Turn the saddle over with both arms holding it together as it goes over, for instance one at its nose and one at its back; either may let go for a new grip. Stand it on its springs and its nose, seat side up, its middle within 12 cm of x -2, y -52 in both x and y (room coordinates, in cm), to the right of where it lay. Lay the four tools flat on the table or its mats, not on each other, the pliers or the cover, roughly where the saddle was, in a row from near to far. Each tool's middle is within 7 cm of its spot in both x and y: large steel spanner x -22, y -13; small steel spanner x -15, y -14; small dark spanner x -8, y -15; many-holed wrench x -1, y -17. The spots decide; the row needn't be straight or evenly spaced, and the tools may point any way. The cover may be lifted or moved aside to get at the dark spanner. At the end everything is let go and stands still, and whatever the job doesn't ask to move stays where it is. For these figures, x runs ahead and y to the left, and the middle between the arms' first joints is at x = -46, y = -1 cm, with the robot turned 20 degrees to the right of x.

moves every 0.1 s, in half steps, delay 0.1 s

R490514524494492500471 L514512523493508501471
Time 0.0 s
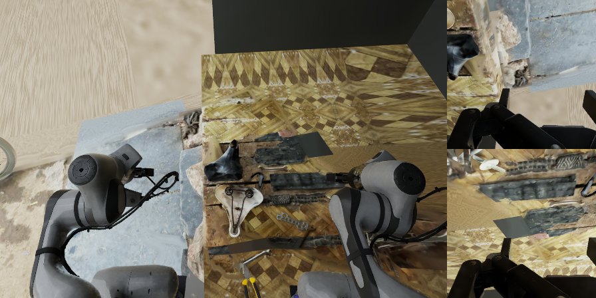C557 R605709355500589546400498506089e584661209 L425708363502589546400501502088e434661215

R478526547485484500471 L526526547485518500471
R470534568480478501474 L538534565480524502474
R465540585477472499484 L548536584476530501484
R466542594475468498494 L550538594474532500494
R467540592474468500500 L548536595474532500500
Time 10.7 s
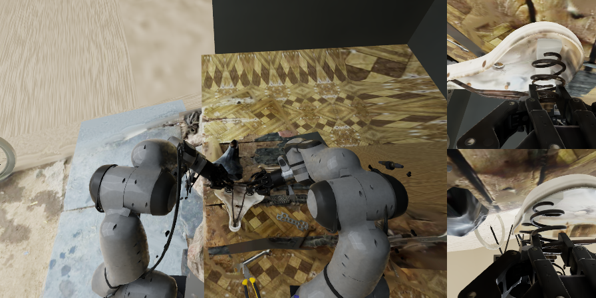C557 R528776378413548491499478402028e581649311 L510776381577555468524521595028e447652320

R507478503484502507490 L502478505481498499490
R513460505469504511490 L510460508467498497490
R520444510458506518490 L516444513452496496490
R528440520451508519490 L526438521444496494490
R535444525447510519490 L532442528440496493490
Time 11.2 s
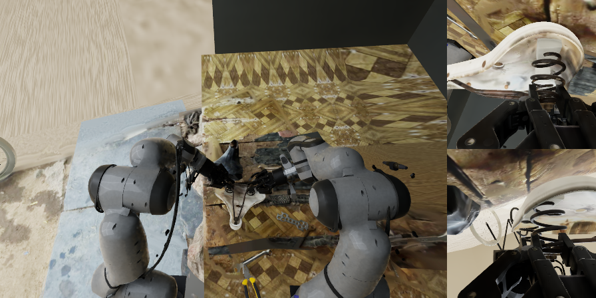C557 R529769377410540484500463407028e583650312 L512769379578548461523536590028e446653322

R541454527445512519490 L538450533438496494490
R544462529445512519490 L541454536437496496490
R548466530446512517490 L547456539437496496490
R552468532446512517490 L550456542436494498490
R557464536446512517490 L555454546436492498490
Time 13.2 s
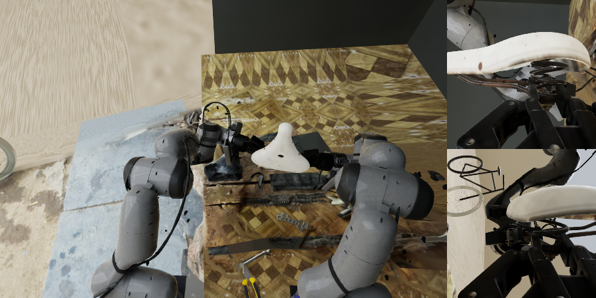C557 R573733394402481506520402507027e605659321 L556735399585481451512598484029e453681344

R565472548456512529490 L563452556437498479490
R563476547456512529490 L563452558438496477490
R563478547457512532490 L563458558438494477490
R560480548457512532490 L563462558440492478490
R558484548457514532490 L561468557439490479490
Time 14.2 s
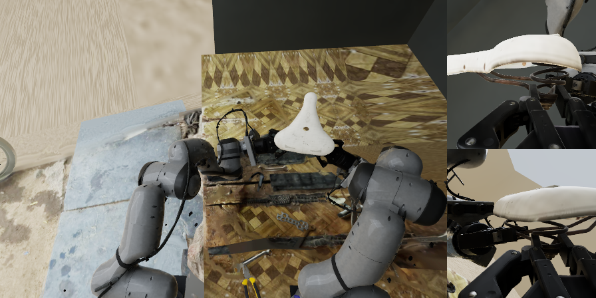C557 R596726405414463535551428547028e613661320 L578728411583447486530564429028e458693348

R538532535453520526490 L543510552441476497490
R533538535452522523490 L539518548441474502490
R526544532449522518490 L534526544444474510490
R522546531449524514490 L529528540446476515490
R520546525446522510490 L525528534449478520490
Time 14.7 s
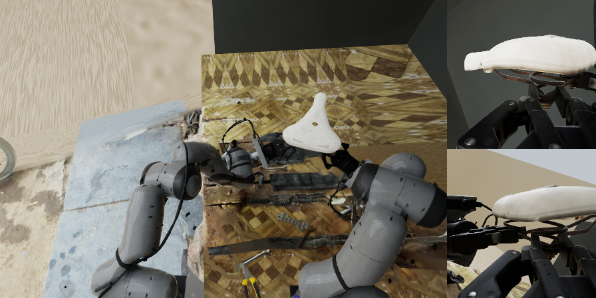C557 R604733410423465554564449558028e615660319 L587735418586451516538540417029e459691347

R519546523445522508490 L523528529450480523490
R515550521445520503490 L519528523453484526490
R514554519443520503490 L518530520454486527490
R512560518442518500490 L514536519456488529490
R512564518442518500490 L515542517455490531490
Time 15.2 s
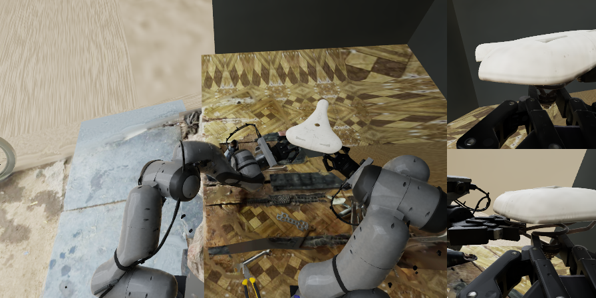C557 R608743412429483568569469565028e612656315 L591745421591476535540523411029e460685344

R511576515444516499490 L514554514455492531490
R511586515444514499490 L514568512455494531490
R512596513449512499490 L514578512459496526490
R514604514451510497490 L517586511462496523490
R516602513458508496490 L517584511468496519490
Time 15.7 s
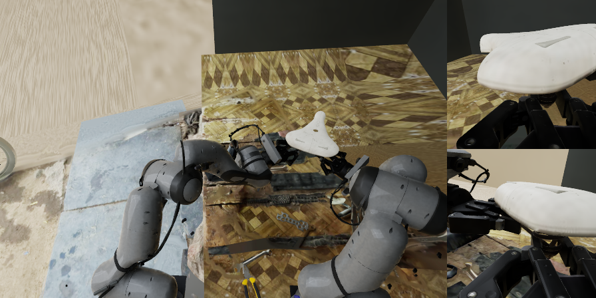C557 R608757412432505573573491568028e609655314 L591759422591506540540508409029e463682341

R516610513462506497490 L520592510471498518490
R517616516464506498490 L519598512474498517490
R517620518464504498490 L520600515474498515490
R515600521471502497490 L517582516480498511490
R514592523476502496490 L517574518484498508490
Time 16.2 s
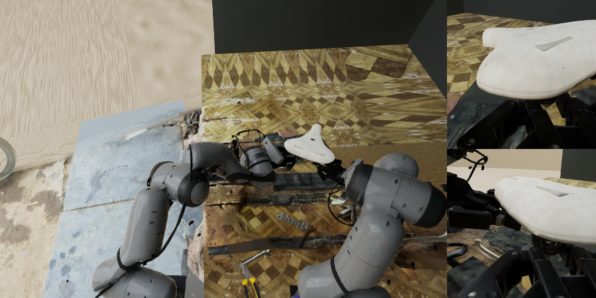C557 R609773411433517572574506567027e609658319 L591775421589524538540497408028e468687342

R514582523480502496490 L517564518487498505490
R513576521482502497490 L517558518487498505490
R513570521484502498490 L515552515490498504490
R513564521484502496490 L515544515491498505490
R511556520487502495490 L515538515492498503490
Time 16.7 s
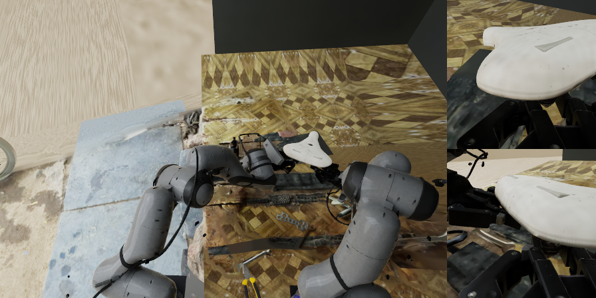C557 R609782412432522570573512567027e610663324 L591784421588530536540492409028e470693343

R512552518487502495490 L515532515495498502490
R512548518489502495490 L514530512495498502490
R511548515489502495490 L514528512
R511548515489502495490 L514530512495498502490
R511546515489502495490 L514526512
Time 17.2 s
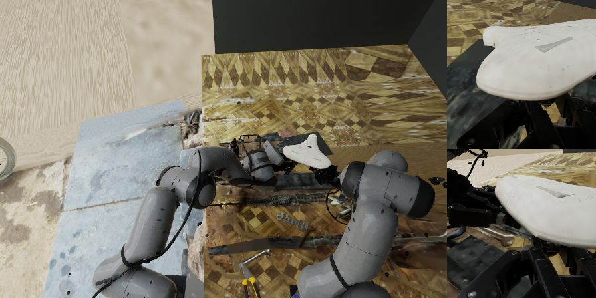C557 R609786412432523570573515566027e611666326 L592789421588533535540490409028e472695343

R511540515491502494490 L514520512
R511534515491502494490 L513514512
R511530515493502495490 L513510512
R511526515493502495490 L513508510
R510526513493502495490 L513506510
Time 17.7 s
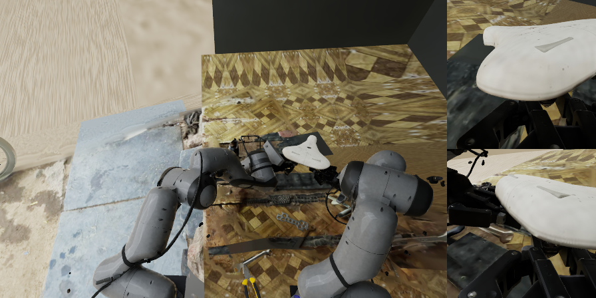C557 R609788412432524569573516566027e611667327 L592790422588533535540489409028e473697343

R508526512493502495490 L510504506
R505522509493502495490 L507502505
R503518508 L506498502
R502514505 L504494500
R501510503 L503490497
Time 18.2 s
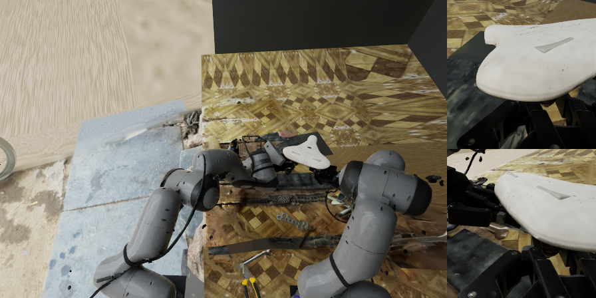C557 R610790414433527569574516566027e611668327 L593793423587534535541489410028e474699343

R502508501 L504488495
R503506499 L504488495
R503506499 L504488495
R503506499 L504488495
R503506499 L504488495
R503506499 L504488495
R502504501 L504488495
L504488495
L503488497
L502490496
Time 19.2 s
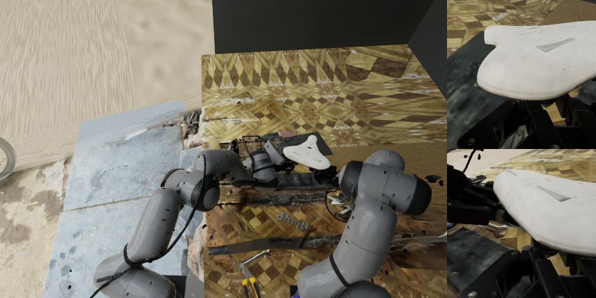C557 R610791414433528569574516565027e611668328 L593792423587534535541489410028e474700343

L502492496
L500494496
L500496496
L500498496
L500498496
L500498496
L500498496
L500498496498500499522
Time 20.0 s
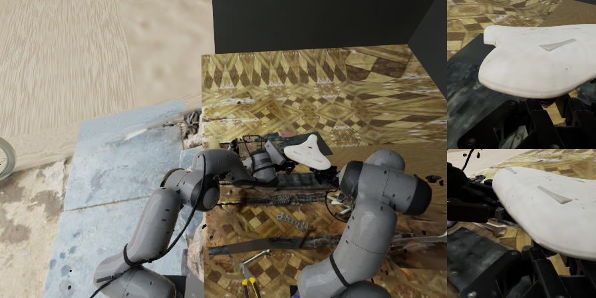C557 R611791414433528569574516565028e611668328 L593791423587534535541489409028e474699343

L500498496498500499522
L499500497500500500522
R493494501 L499506497499500502515
R488486504505498504490 L492518503500498504506
R487484501505496504490 L490522509
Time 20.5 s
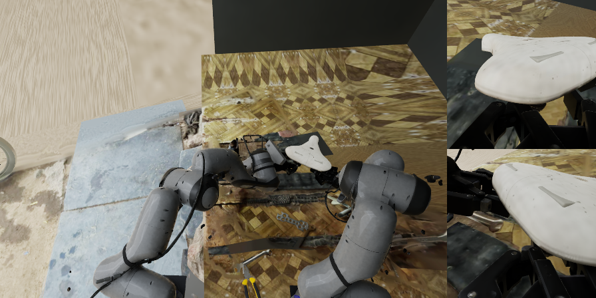C557 R612793414434530569575516564028e612669328 L594788422588532534540488409050e474697342

R487482501505498504490 L492520510
R487482499505498504490 L493520508
R490482498505498504490 L495520507
R492482499 L496518505
R494486498 L498518504
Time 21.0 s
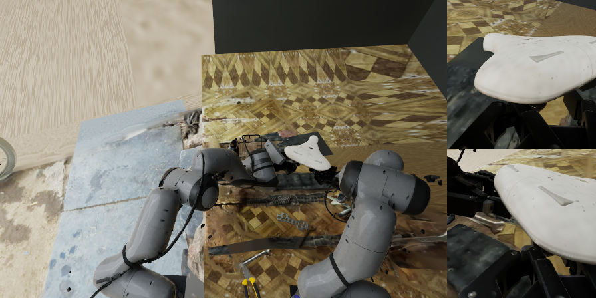C557 R611792414433529569574516565028e612669328 L593789423588533535541488409050e474697343

R497488497 L502516501
R500498496501500498490 L477504488495500511500
R502506496500500496490 L453490478492502519500
R502514494499500493490 L429476469487504527500
R502522494497500492490 L412460457483506532500
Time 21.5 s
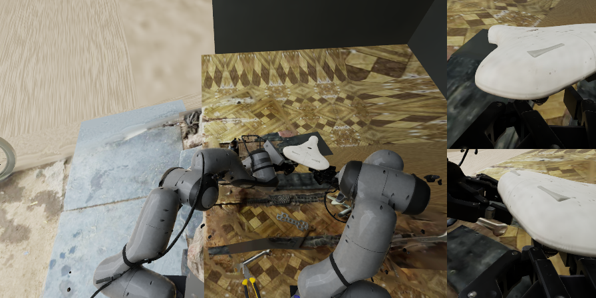C557 R610792414433528569574515566027e611669328 L589792422585540535542490410050e473695342

R505526493495500491490 L408454456483506532500
R507532494494500489490 L420444459494518530500
R507538494494500489490 L436438461505530526500
R507540494492500488490 L448432464512540522500
R507542494493502486490 L455424467515542521500
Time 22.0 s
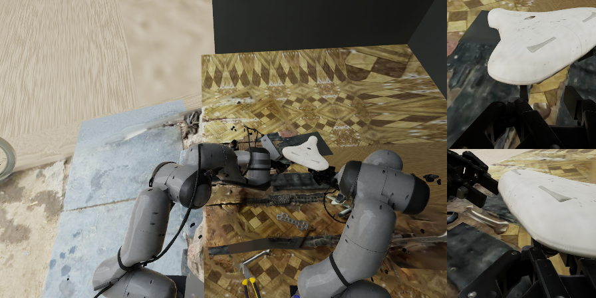C557 R609793414433529568573512567027e611669329 L578784419579555526533498406050e468682339

R507536494493502491523 L452428465515544521500
R509530495491502494523 L445440467514546523500
R509526495491504496523 L435452469515546526500
R510526497491504496515 L429460473515546526500
R530516475485502489506 L425468478515546528500
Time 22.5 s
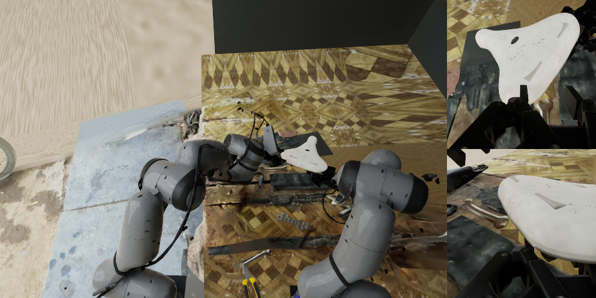C557 R609795413433531568573510567050e611669329 L572772419577562514505515401050e464672334

R548504457477502482500 L423474482515546528500
R562488437470498477500 L426484485513542527539
R567468426467496476500 L430492486512538524539
R562456428469496476500 L440498484509532521536
R548440429475492472500 L441502487511534522527
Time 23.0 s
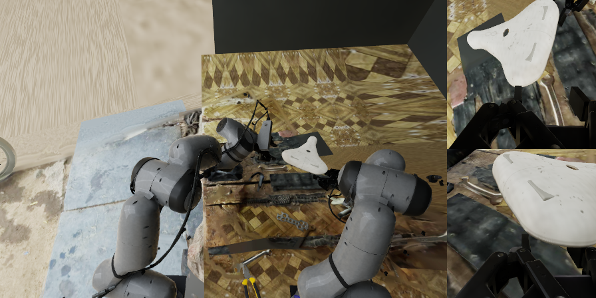C557 R619795406437547562574510567050e609664324 L562768421571571504479526406071e462667332

R538432429480484470500 L441504491512536522517
R525436439485484474500 L447504493511532520508
R503428441485480472500 L446504500511534520500
R486426438484478470500 L443506503513536521500
R480440444487482473500 L450506501510532519500
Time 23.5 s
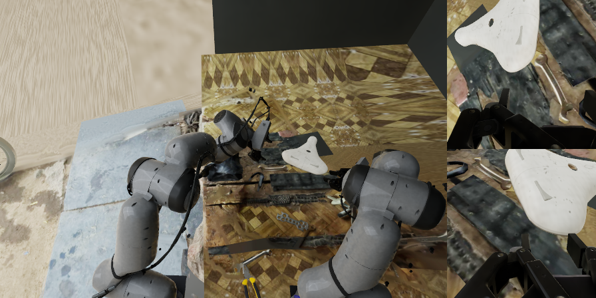C557 R624784397440562550567504574050e604653313 L554768423563578499458533415088e460666331

R454452455488480471500 L446508504510532519500
R435466463488480471500 L446510506511534520500
R436480467487482473500 L451512504510530519500
R426486476488480471484 L449514507511532520500
R422488479489478469484 L447518509511534522500
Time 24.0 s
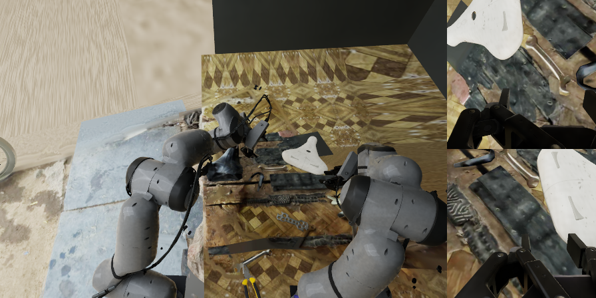C557 R612778392445574539557499582047e598645303 L547768426555583497441536428088e460666332

R433490484490482472487 L451518508509530521500
R430490486491480470500 L449522514509532521500
R427488488491478468500 L448524516511534522500
R438490488492482471500 L453526515510530519500
R434490497493480469500 L450528516510532519500
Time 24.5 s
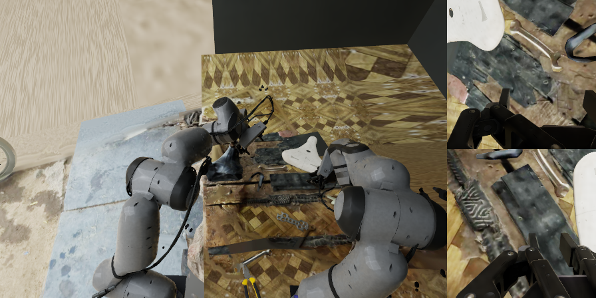C557 R597778391453585526543496590034e592642298 L540769429546589496425536445088e460667332

R431494504493480469500 L448528517511534522500
R442494509494482472500 L451526514509530521500
R439502523492480471500 L449526518511530522500
R441506534493480469500 L449528520511532522500
R454508539494482472500 L452526517509530521500
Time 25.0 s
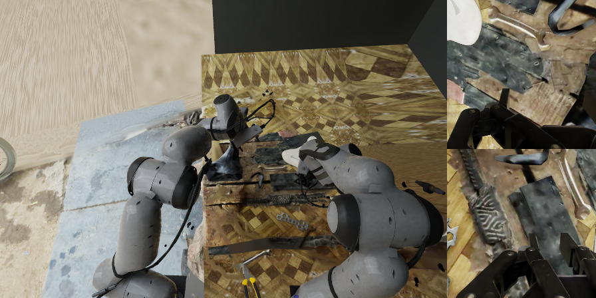C557 R583779392465592515530495595034e587642297 L533772433537593498413533464088e460669334

R454516559495480470500 L449528520509530521500
R460528572493478469500 L446530521510532523500
R468530573492482471500 L451528519509528521500
R467536581493480469500 L450530521511530522500
R464540587491478468500 L450532523511532522500
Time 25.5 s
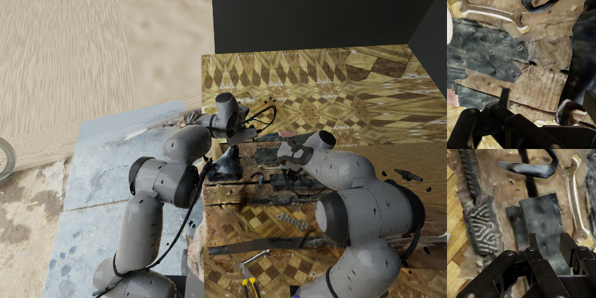C557 R573781400479597508516495599034e581645303 L527774437528596501405527484088e461671335

R470536579492480471500 L452530522511528522500
R466536583491480470500 L453532526511528522500
R469534580489480469500 L454532529512528522500
R473532577490480472500 L457532530511526520500
R486524561492488477500 L457536532513528521500
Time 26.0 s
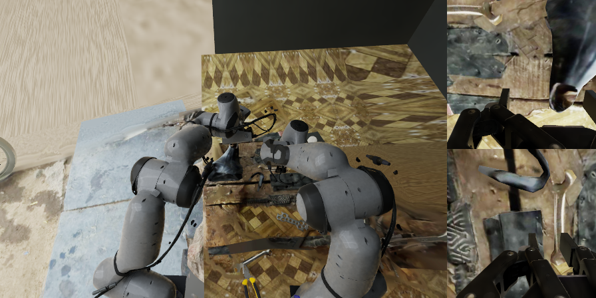C557 R564786411494600502501498600034e574652313 L522777442518598506402518504088e462673336

R502516544495494485500 L459538533513528521500
R515510528496498490500 L459536531513526521500
R518502518497498492500 L467530523508518516500
R518498514497498492500 L470526520507516514500
R513498512498498495500 L471524518505514513500
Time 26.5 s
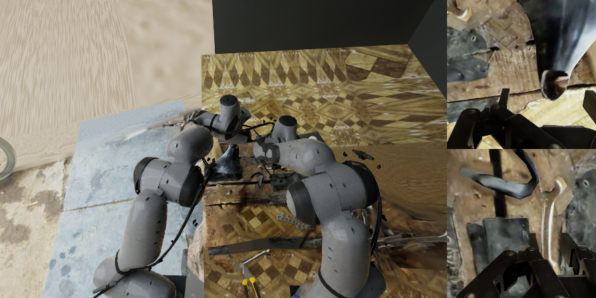C557 R563788415498600501499499600034e570656318 L518781446512599512403509521088e462675337

R509500510 L469524518505514513500
R504502506 L469526518505512513500
R503504503 L470526516505512513500
L470526516505512513500
L473524513504508512500
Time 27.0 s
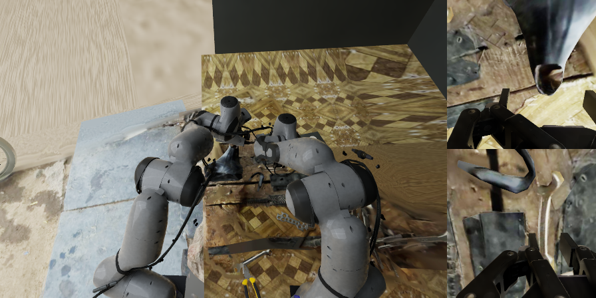C557 R564788416500600500498500600034e570657318 L516783449509598515405504530088e463676338

L477520510503504510500
L478518506501502509500
L480516502500500506500
L478514502500500506500
L478514502500498506500
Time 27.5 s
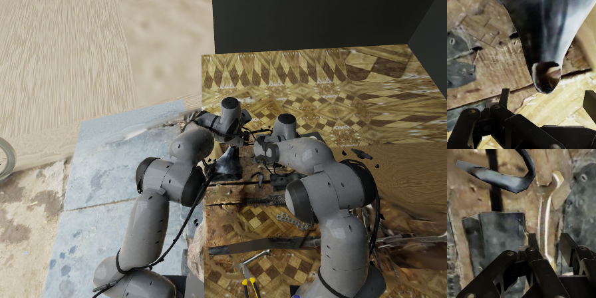C557 R564789416500600500498500600034e570657319 L516783450508598517405502533088e463677338

L480514501
L487510499
L494506498
hold
hold
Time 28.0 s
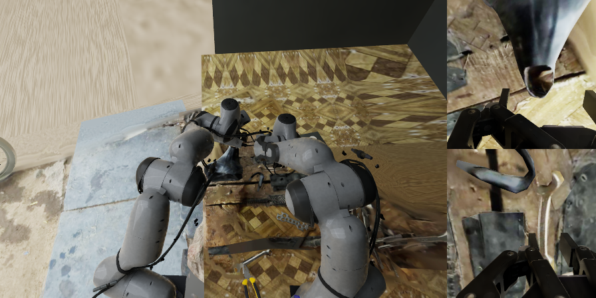C557 R564789416500600500498500600034e570657319 L513785451505598517405499532088e463678339

hold
hold
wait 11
R498524499500502500500 L502528496498502499500
R497548501500506500500 L505558493498504499500
R497558503500506500500 L505570493
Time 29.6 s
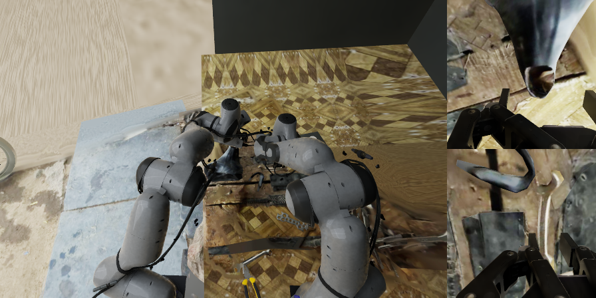C557 R564789416500600499499501600034e570657319 L514787450505599516405500532088e463679339

R496568509 L505582498
R494574515 L505582504
R493566517 L504570510
R495558517 L504558512
R494544519 L505540515
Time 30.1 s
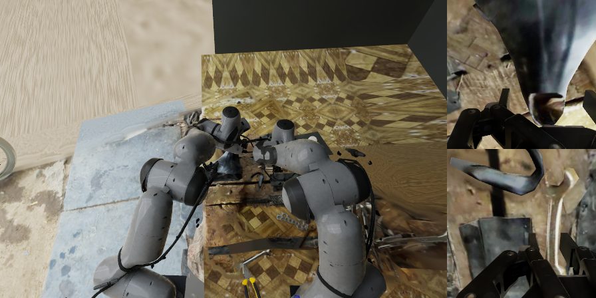C557 R564799414501600498500502600034e569660322 L514799448505599514405500532088e464683341

R494534521 L505528515505504498500
R493526523 L504518517505504498500
R493522523 L505512515
R493518523 L505510515505504498460
R493518523 L505510515505502498460
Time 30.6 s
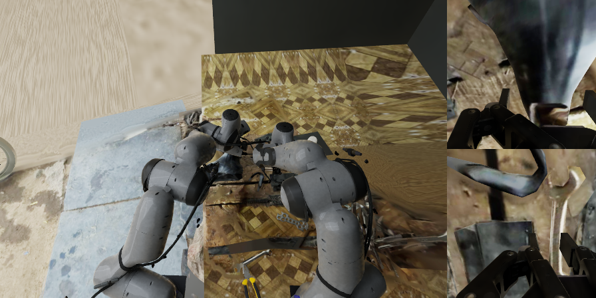C557 R565801414501600498501502600034e568662324 L514802448505599514405500532086e465685342

R493518523 L505512515505502498460
R494518521 L505512515503502497460
R494516519 L504512512503502499460
R497512514 L503510510503502499460
R499506508 L501510507503502499460
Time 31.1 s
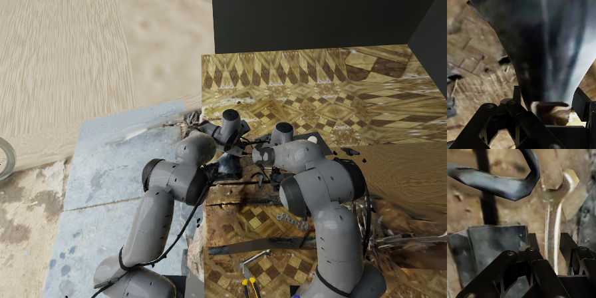C557 R564803417500600500502500600034e568663325 L514802449505599515405500533064e465686342

L500508504503502499460
L501504503
L499504502
hold
hold
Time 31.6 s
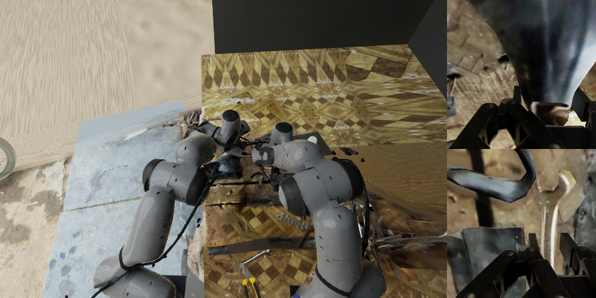C557 R564803417500600500501500600034e568664326 L515803450506598516406500533063e465687343

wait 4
R501500498500500500466 L498486499
R501500498500500500466 L498470499
R501500498500500500469 L489456500500496500490
R500500494498500499479 L479440498497492501490
R500500494498500499483 L451442493497478501490
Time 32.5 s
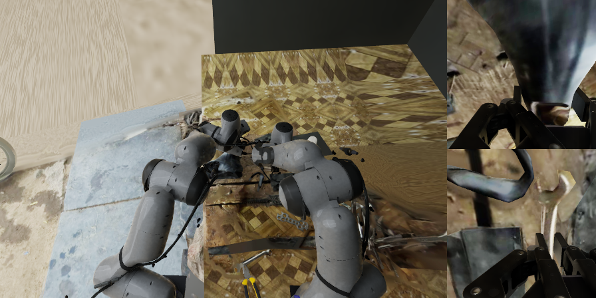C557 R564803418500600500501500600017e568664326 L514801451506598518406500533063e464686343

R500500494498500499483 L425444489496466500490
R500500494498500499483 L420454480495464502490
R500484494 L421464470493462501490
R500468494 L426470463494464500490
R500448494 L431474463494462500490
